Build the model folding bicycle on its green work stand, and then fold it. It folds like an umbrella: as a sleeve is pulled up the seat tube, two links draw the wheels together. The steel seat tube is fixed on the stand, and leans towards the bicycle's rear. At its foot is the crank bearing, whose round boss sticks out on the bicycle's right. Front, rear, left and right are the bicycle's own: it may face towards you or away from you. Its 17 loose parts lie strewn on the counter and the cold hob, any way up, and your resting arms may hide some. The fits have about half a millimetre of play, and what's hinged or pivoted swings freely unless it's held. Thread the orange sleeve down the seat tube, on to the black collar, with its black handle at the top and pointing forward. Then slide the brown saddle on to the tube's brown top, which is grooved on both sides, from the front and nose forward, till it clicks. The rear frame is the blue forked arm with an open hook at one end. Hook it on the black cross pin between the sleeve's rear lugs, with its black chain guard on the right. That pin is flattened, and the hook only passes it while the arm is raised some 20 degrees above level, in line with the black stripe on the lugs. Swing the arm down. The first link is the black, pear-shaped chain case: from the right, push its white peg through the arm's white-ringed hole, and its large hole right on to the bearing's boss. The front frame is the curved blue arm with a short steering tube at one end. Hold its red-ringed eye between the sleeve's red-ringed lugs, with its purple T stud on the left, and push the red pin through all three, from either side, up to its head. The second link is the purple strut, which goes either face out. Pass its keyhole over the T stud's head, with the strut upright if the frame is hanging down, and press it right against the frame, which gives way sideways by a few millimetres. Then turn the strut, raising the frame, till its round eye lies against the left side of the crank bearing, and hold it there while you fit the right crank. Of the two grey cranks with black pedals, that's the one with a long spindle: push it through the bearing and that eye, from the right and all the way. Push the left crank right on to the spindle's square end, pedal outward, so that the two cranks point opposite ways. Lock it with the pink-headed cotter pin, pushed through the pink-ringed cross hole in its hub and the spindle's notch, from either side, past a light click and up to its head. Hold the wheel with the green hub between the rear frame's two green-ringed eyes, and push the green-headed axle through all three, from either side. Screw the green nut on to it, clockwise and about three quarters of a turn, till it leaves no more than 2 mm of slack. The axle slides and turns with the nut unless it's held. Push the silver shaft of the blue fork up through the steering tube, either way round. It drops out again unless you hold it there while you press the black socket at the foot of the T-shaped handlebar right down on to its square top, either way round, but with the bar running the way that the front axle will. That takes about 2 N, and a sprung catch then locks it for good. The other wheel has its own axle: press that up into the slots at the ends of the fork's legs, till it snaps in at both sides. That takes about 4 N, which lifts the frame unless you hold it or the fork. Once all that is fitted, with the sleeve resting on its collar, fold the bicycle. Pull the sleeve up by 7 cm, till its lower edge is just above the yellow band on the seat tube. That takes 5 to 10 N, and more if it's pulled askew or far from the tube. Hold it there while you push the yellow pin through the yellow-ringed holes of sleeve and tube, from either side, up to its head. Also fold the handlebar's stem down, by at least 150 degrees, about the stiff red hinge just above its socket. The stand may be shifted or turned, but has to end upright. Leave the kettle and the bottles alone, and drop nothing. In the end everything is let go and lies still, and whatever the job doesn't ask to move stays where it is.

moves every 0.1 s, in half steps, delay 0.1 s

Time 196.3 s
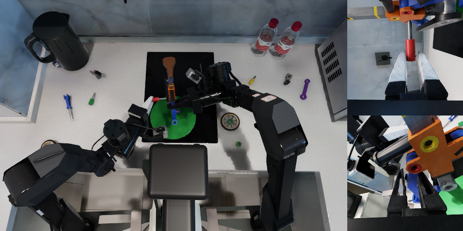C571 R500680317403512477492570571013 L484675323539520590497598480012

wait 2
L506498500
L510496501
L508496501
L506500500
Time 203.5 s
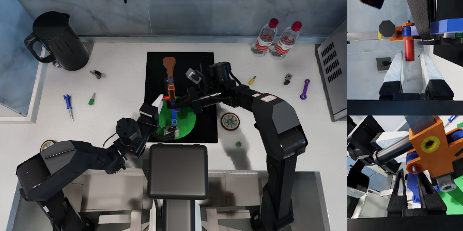C571 R500680317403512477492568573013 L493675324540520590497598480021

R500502500506500502514 L494494494
R500500500504500501510 L487494488
R504500501502500501507 L475492488497498495500
R510498503 L465490491496496492500
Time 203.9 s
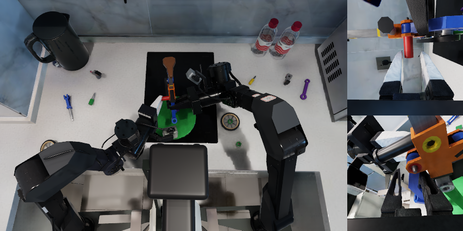C571 R500680317403512478491565575023 L491675323539520590497598479021

R527496508501502498500 L458494514487488481500
R541496515502506494500 L453500536477482472500
R572494525507520483500 L451508562471472466512
R592490529513532473500 L449510580468466461512
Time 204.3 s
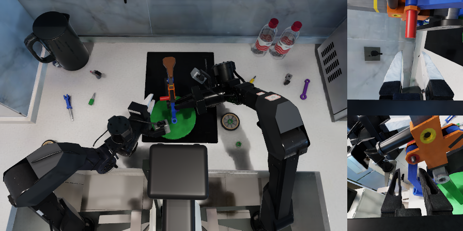C571 R505680319403516480494564577023 L483676326534527590514593467023

R622484532517548459500 L450522585468458461507
R638484529520560450500 L451536581468454463500
R652480517523568448500 L456556578468446461500
R656478503524572451500 L453566582469436459500
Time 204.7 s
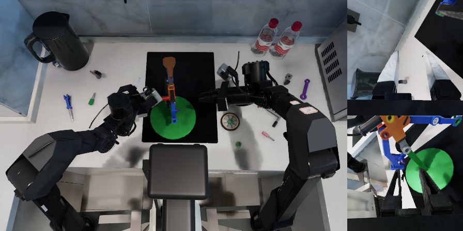C571 R529679325412545516540549577023 L473680342516539590553574458032

R657480487521574454500 L448578578475428459500
R655480476520572458500 L440582576479424460500
R644478464518568464500 L431586566489420463500
R633478456517564467500 L422582561496416465500
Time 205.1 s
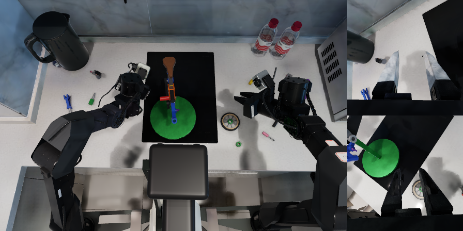C571 R559676324450562560584519550023 L461693356485553583589545488032

R602484457514550475500 L418580547506414468500
R575488463510538482500 L410576541512412475500
R541494477505522491500 L407570527521418479500
R518498489503510497500 L406566519528420484500
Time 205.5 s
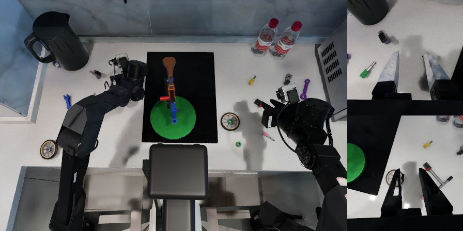C571 R577673317482562576598502522023 L443706365450555567586520548032

R508500496 L422552507526436491500
R505502497 L438542503522452497500
L464526501515472499500
L480514502508486502500
